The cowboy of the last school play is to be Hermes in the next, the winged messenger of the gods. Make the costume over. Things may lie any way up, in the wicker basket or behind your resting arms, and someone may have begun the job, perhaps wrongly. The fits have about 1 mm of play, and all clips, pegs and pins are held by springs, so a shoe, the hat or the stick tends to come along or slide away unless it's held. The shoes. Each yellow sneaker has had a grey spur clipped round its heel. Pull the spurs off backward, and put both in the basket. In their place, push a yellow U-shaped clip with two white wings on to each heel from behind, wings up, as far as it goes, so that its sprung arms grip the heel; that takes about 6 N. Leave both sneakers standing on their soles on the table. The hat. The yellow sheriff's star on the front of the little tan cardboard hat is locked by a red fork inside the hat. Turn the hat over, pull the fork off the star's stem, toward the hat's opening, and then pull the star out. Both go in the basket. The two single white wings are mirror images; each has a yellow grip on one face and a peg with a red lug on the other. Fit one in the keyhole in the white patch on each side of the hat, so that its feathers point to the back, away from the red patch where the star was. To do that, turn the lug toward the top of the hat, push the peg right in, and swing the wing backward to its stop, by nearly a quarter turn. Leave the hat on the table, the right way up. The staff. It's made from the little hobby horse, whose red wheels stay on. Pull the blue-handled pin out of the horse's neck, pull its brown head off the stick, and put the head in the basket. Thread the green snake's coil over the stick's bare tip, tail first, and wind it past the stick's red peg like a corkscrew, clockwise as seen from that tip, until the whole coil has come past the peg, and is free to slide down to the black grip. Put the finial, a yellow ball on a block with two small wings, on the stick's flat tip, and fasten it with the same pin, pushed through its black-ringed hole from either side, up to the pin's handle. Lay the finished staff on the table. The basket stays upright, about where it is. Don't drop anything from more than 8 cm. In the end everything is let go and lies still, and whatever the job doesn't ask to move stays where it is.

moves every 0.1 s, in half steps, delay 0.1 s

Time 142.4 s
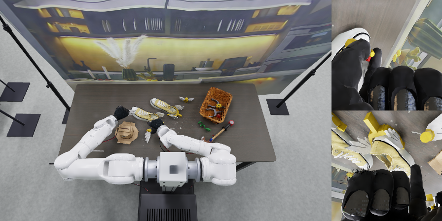C562 R484809376453588490522501402040e589768319 L431801403503595531544471585006e389729294

R535478512497500523500 L546494459505500476497
R534474510496500528500 L550496455506500471497
R536478514497502523500 L546498459505502476497
R534480510497500523500 L544506456503500477497
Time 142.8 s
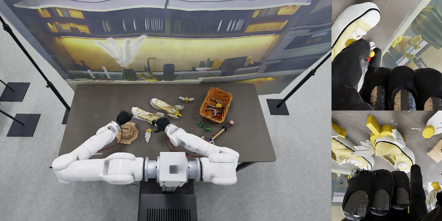C562 R491806377438577486522500403040e599768312 L441800395521592534538460584006e389727291

R536476509497500527500 L550504455504500472497
R537482511499502522500 L546510457504500475497
R532482507499500522500 L546512457504500475497
R530480503497500527500 L552514454504500472497
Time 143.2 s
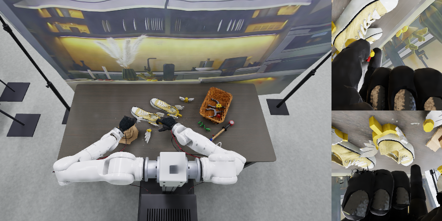C562 R497802378426564482523500403040e606766306 L450800387537585537530451582006e389730289

R529486506497502523500 L545516458504500475497
R522492498497500523500 L543518459504498475497
R516490491499500526500 L546520457505498474497
R516496491499500522500 L545522458502500476497
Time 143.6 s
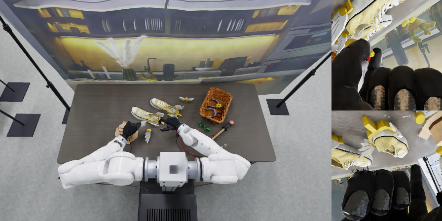C562 R501799377415548480523500403040e610765300 L460803378552575541520443580006e392737285

R501506481497500523500 L544522460502498476497
R488512472496500525500 L549520457504498472497
R483516468497498523500 L545522458504500475497
R484520472499500522500 L540522462503500477497
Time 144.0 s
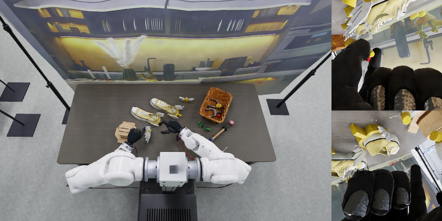C562 R500801372408532478523502403040e609766295 L469806370565563543508438578006e398747281

R482522478498500520500 L538518466504498479497
R483524480496500516500 L535516468503500482497
R486516485499500514500 L527514475501500486497
R491510489501500509500 L519510484501500490497e523520484
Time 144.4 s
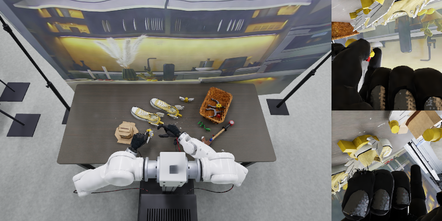C562 R497805367404518478523502403040e605769292 L476809363573552544499436577006e404754278

R493514495501500509500 L509504492e513512487
R494514497500500512500
R494516497499500510500
R495514499499502510500
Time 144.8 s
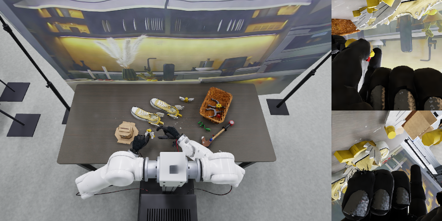C562 R496808366403510478522502403040e602770291 L478810361575549544497436577006e406756276

R495512499499502510500
R495514496501500509500
R495512496501500509500
R497506499
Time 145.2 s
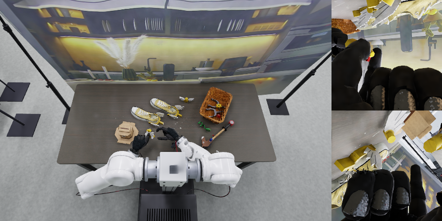C562 R495811365402503479521502402040e599772291 L478810361575549544497436576006e406756276

hold
R499496503
R498496501
R498494501
R499496503
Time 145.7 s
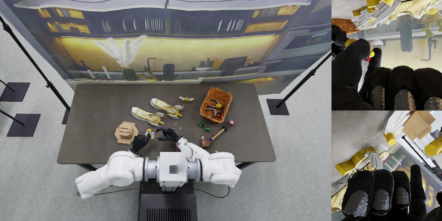C562 R495812365402501479521502402040e598773291 L478810361575549544497435576006e406757276

R499496503
hold
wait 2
R480506498
R460510496502502496500
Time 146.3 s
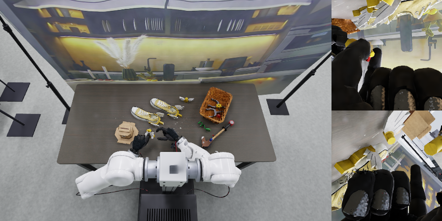C562 R494811365402502479521503402040e597773291 L478810362575549544497435576006e406757276

R469510495
R475510494
R476516495
R477512493
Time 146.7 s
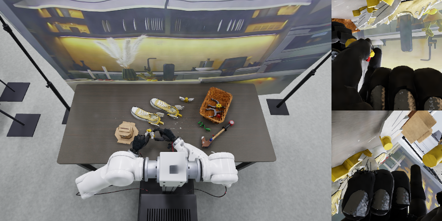C562 R488813364402503480520504402040e593774292 L478810362575549544497435576006e406757276

R486510496
R487510498
R489492497500500500484
R494474497500500500484
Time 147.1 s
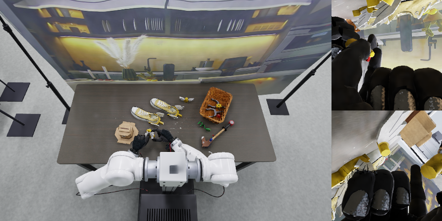C562 R485814364402503480520504402037e590775292 L478810362575549544497435576006e406757276

R498478497500500500469
R502490499498500501476
R503498501498500501486
R501498502500500500486
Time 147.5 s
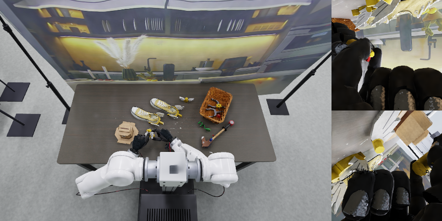C562 R484811363402504479521504402017e591775291 L478810362575549545497435576006e406757276

R501500502500500500486
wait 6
L500502500498500501531
L500500500498500501531
L500498500500500500519
R499500494 L499496503
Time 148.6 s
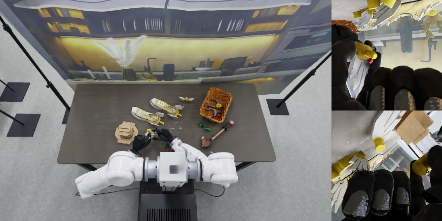C562 R484811364402503480520504402017e592775292 L478811361575550544497436577029e406756276

R499502494 L499496503
R498502497
R498502497
R498502497 L494502506
R498502497 L492506510
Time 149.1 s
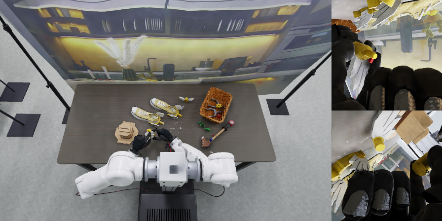C562 R484811364402503480520504402017e592775292 L478810361575550544497436577031e406756276

L487510510
L487512510
L478486490
L470460469
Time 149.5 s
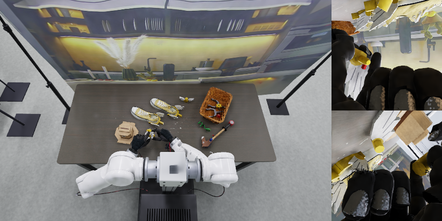C562 R484811363402503479521504402017e592775291 L476811363575549544497436577031e406755277

L453454467493498509500
L440458477486498515500
L437472502480500521528
L440490521476500526528
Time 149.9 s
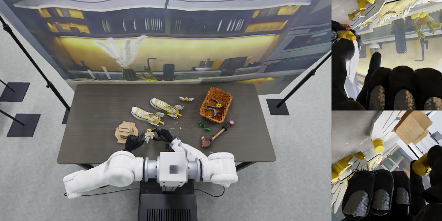C562 R484811363402503479521504402017e592775291 L465804358570558541501442581038e396741276

L439494531475498529514
L439494534475498529500
L440494533475500529500
L440494533477500528500
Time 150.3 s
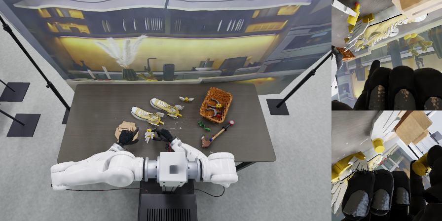C562 R484811363402503479521504402017e592775291 L453803364556578529509459591059e388723284

L441494534477500528500
L441494537475498529500
L446492534478498527500
L454492529483500522500
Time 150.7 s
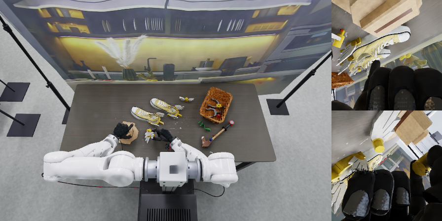C562 R484811363402503479521504402017e592775291 L440803371538591514514480597059e386708291

L463496524486500515500
L478496518493500509500
L480496514493500509500
L479498512492500510500
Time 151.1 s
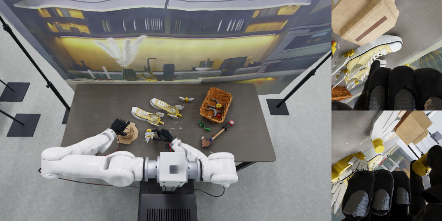C562 R484811363402503479521504402017e592775291 L434803375529596505515490598059e386703293

L479496515494500510500
L484498512495500507500
L485498511494500506500
L485498511494500506500
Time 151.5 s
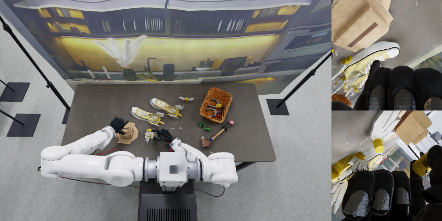C562 R484811363402503479521504402017e592775291 L430803376524597500515496599059e386701294

L484496509497498506500
L484498509497498506500
L491498508
L496498505
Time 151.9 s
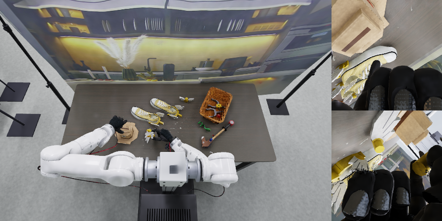C562 R484811363402503479521504402017e592775291 L428803378520598497515500599059e386701294

hold
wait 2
L503518498
L508534498
L508534498
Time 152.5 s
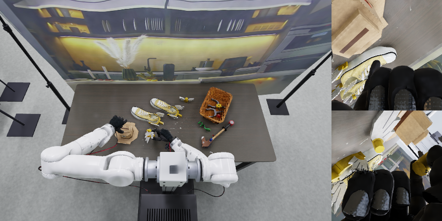C562 R484811363402503479521504402017e592775291 L428805378519598497515500599059e386704293

L504526500502498499500
L504522500
L503522498
L503516501
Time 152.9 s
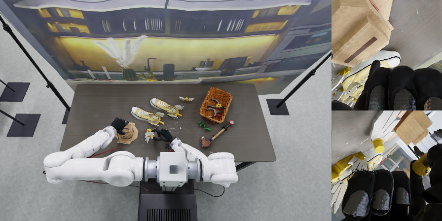C562 R484811363402503479521504402017e592775291 L429811378519598498515499599059e386713290

L501510502
L501510502
L503512501
L502510499
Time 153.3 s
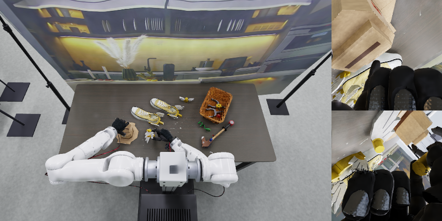C562 R484811363402503479521504402017e592775291 L430813378519598498514499599059e386717288

L501508497498498501490
L499510498498498501490
L500506500500500500460
L500504500500500500460
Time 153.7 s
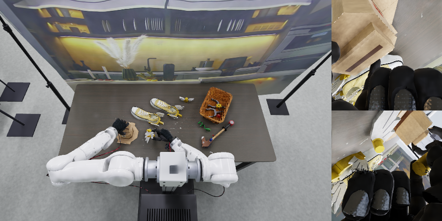C562 R484811363402503479521504402017e592775291 L430814378519598498514500599046e387719288

L499502498500500500462
L499502498500500500462
L499502498500500500462
L498502497
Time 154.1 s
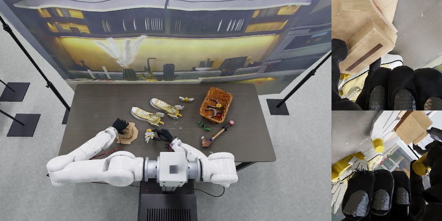C562 R484811363402503479521504402017e592775291 L430814378519598498514499599041e387719288

L498502497
hold
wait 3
R527490507498498489490 L503474498
R556480516498494478490 L506446499
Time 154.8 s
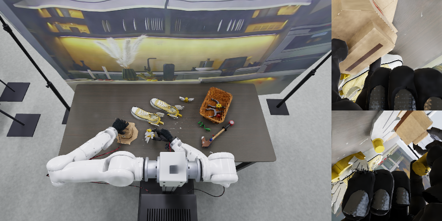C562 R485811363402505479521503402017e593774292 L430814377519598498513500599041e387717288

R561476520500494479490 L512436505503504501490
R552474518501496481490 L532444502507510500490
R551476516498494478490 L551448496512516500490
R557472518498494478490 L560448492513516499490
